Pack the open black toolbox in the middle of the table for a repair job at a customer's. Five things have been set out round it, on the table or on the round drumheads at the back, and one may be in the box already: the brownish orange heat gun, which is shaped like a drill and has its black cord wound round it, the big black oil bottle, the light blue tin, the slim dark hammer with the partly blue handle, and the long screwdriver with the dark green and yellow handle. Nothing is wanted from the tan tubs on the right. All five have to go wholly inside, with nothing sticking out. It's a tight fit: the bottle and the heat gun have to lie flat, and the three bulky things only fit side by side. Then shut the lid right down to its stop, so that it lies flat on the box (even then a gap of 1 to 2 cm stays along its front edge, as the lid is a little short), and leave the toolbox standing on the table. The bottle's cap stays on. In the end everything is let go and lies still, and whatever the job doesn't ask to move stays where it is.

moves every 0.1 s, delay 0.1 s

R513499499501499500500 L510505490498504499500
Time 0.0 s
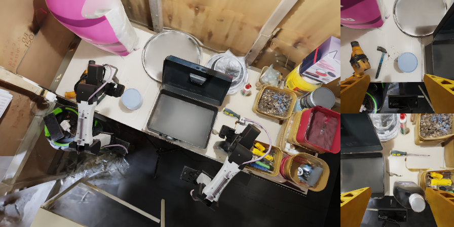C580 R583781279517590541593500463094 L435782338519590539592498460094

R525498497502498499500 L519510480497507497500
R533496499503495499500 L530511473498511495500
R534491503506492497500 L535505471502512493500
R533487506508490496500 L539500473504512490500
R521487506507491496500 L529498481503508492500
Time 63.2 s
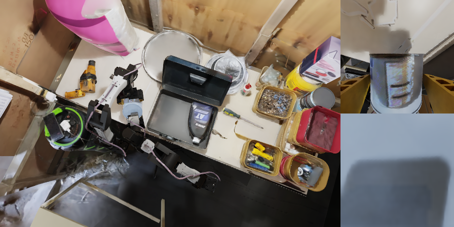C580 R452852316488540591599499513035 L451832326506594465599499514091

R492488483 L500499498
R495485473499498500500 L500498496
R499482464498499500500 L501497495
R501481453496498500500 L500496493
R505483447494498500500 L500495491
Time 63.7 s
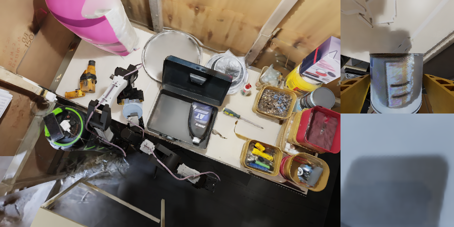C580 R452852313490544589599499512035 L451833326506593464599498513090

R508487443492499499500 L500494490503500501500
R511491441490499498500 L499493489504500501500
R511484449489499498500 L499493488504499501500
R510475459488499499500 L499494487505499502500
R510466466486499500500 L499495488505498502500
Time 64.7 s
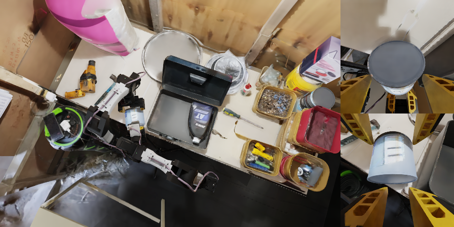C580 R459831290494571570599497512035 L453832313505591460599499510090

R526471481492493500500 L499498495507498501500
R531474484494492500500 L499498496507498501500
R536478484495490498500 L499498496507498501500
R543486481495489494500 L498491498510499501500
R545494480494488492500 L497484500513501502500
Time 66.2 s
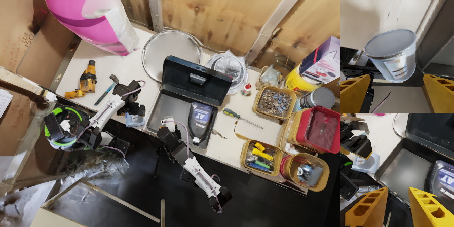C580 R502800289483578560597502524035 L454824306509596472599489491093

R529515480494489494522 L489495507511513499500
R539514480494491494511 L489495506511515498500
R539512480495490495500 L489495507512516497500
R537515480494490495500 L489495507512516497500
R535517481493489495500 L488495507511516497500
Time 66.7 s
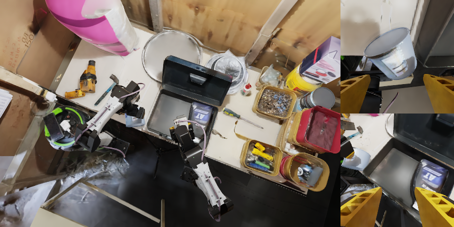C580 R519797289484578561597501525057 L454823305510596475595483473093

R533519481493488496500 L488495508511516497500
R532519482494488497500 L488495508511516497500
R529519482494487498500 L489495507511516496500
R527520482494487498500 L489494506511516496500
R526520483494486499500 L490494506511516496500
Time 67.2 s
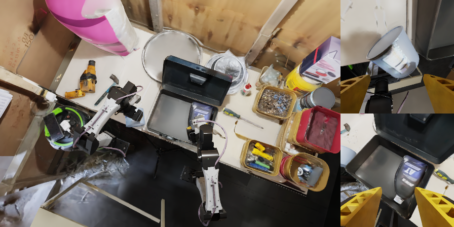C580 R540796288488579560597498522057 L452821305512597478586478454093

R524518485495486500500 L491494506511516495500
R523516487495486500500 L491495505510516495500
R522513490496486501500 L492495505510516495500
R522507493498486501500 L492495505510516495500
R522504495499486501500 L492495505510516494500
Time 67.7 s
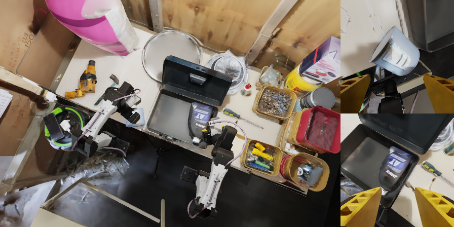C580 R559799285489582556597498523057 L450820304516597481573475436093

R522504496500486501500 L492494505509516494500
R522505497500487502500 L492494504509516494500
R522504498500488502500 L493494504510516495500
R519504498500488502500 L493494504510515495500
R514504499501489502500 L493495503509514496500
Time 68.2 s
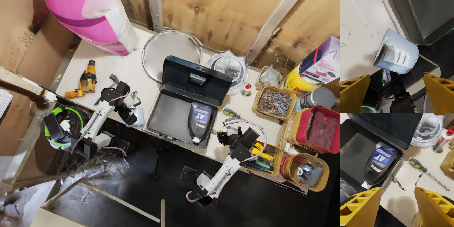C580 R577799285488583555597497525057 L449819305521596482557473422093

R507504499501489503500 L493496503508511496500
R496504499500490503500 L493497503507508498500
R494504500500491504500 L493496502507508498500
R493504500500492504500 L493496502507509497500
R495505500500493504500 L493495503508509497500
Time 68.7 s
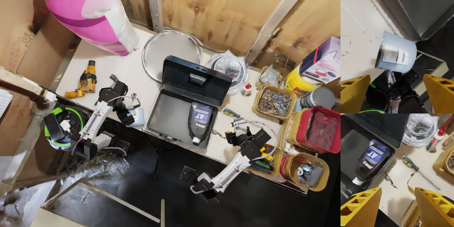C580 R587798285488583555596495528057 L448818305524596482544473414093

R493506500499493505500 L493496503507509497500
R491505500499493505500 L493496502507508498500
R487505500500494505500 L493495502508512496500
R484505500500494505500 L492494502509516494500
R482506500500494505500 L492493502510520493500
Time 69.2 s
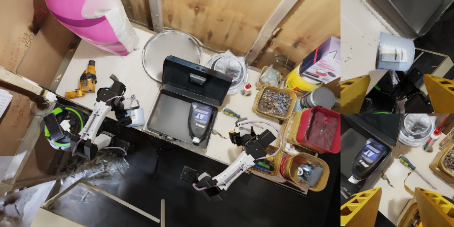C580 R590798285488583555596495529057 L447817304526595481531473409093

R482506500499494505500 L492493502511522492500
R482506500499494505500 L494493503511519493500
R482506500499495505500 L495493504510515495500
R485506500499496505500 L496494504509510497500
R487506500499496504500 L496495504508505498500
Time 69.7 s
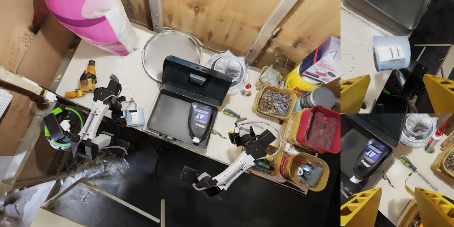C580 R589798285485582555595496531057 L445816303531593479508475403093

R489506499499497503500 L496495505507502499500
R493505499 L496495505506500500500
R496503499 L496495505506499500500
L496496504505499501500
L497497504504499501500
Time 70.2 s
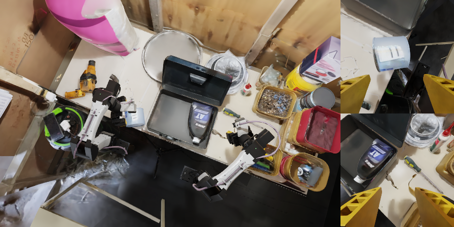C580 R587800285481582554594500533057 L444815303532593481504478402093

L497499503
L497500503
L498500502
L499499502
L499499502
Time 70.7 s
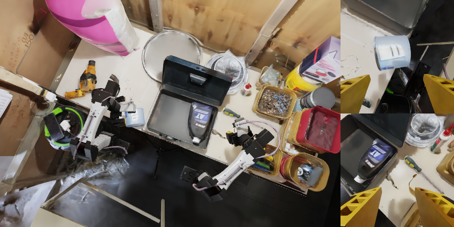C580 R586800285481582554594500534057 L444815304531593482505480402093

hold
hold
hold
hold
hold
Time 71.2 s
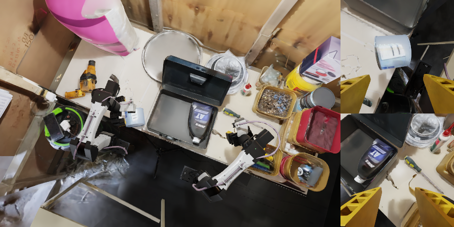C580 R586799285481582554594499534057 L443815304531594483505481402093

hold
L502510498497499501500
L503521495493498501500
L506529495493498501500
L506532493492499502500
L507529493493499501500
L507525493494499501500
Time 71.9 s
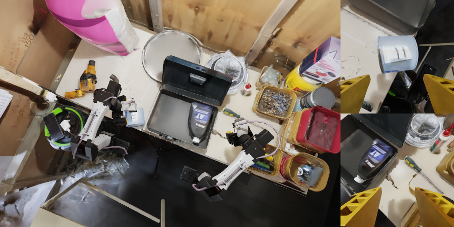C580 R586799285481582554594499534057 L445820306531594485506482402094

L506521494494500501500
L506519494495500500500
L505519494495500500500
L505518493495500500500
L506518493495500500500
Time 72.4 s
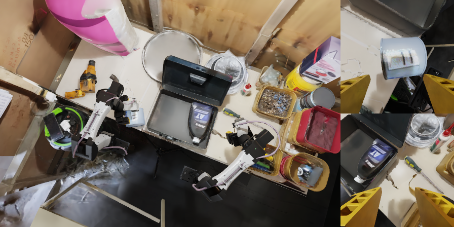C580 R586799285481582554594499534057 L447825308532594488507485401094

L506517492495500500500
L504515490494500501500
L503513489493500501500
L502512490493500501500
L502512490494501501500
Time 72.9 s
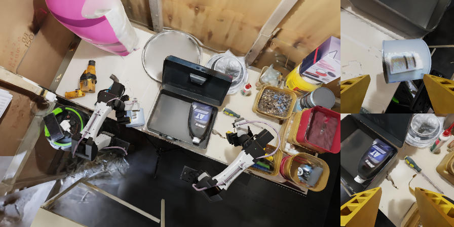C580 R586799285481582554594499534057 L448826309533594489507486401094

L502512490494501501500
L502512490494501501500
L501509492495500500500
L501505495497500500500
L502502498
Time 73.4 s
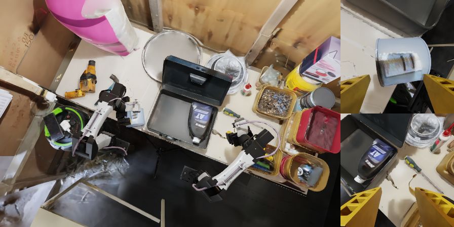C580 R586799285481582554594499534057 L448829307531594485507482402094

L502501499
hold
hold
hold
hold
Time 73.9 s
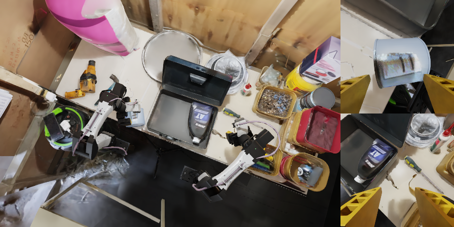C580 R586799285481582554594499534057 L448829306532594484507481402094

L501500495
L502500491
L502499489
L502496490
L501496492506497499500
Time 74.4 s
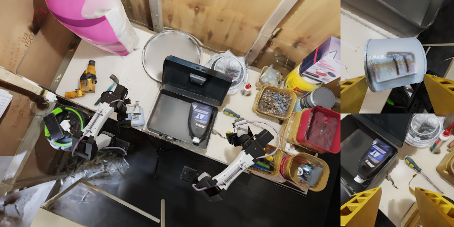C580 R586799285481582554594499534057 L449830303531593482506479402094

L501497494509496500500
L500498495513494501500
L499500497515493503500
L498502498515492504500
L497503500513492504500
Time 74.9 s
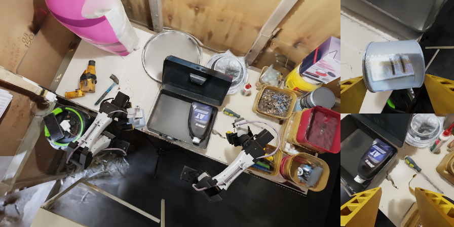C580 R586799285481582554594499534057 L451831301532595497509494401094

L495503502507493504500
L495503502503495503500
L496506503500497503500
L497507503
L498509504
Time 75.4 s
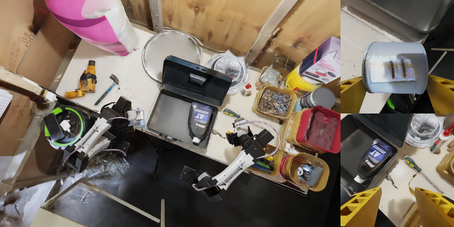C580 R586799285481582554594499533057 L451833301531595504513500401094

L499509504
L499509503
L499509503
L498506503
L497505504
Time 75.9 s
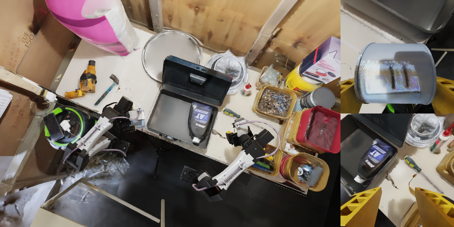C580 R586799285481582554594499533057 L452836301531595503513499401094

L497504505
L496503505
L496501504
L496500504
L496500504
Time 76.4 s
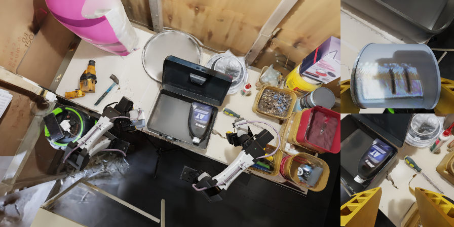C580 R586799285481582554594499534057 L453837301531595503513499401094

L496500504
L496500504
L496500504
L497500504
L498500503
L499499502
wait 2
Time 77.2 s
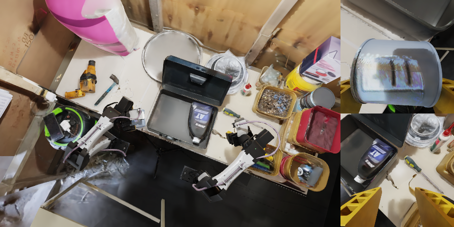C580 R586799285481582554594499534057 L452838302529596505514501401094

hold
hold
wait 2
L501499500499501499466
L501499500499501499466
L501499500499501499469
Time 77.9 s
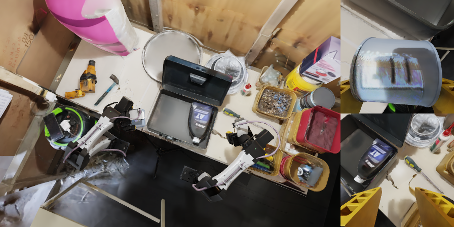C580 R586799285481582554594499534057 L451838302528596505514501401092

L501499500499501499469
L501499500499500499469
hold
hold
hold
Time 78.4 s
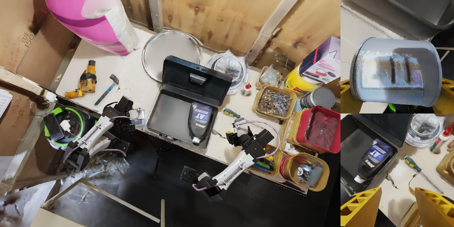C580 R586799284481582554594499534057 L451838303529596505514501401092

hold
hold
hold
L501499499
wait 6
L504482506503500497490
L507466512505499495490
L506448515507499494490
L505436517508499494490
L504435511505499495490
L505437509504499496490
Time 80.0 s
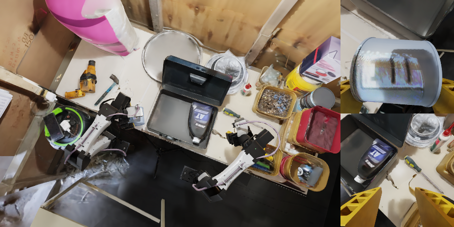C580 R586799284481582554594499534057 L451823303530595503517498401092

L510446506500496495490
L512454503496493494490
L517464502492487492490
L521470502490483489490
L527474503489480488490
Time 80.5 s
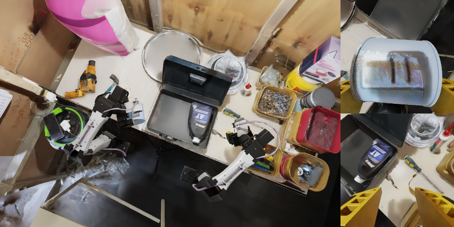C580 R586799284481582554594499533057 L454805304534594498524490404092

L530475501487479488490
L533477501486479488490
L536478501486478487490
L538481502487478487490
L540482503487477487490
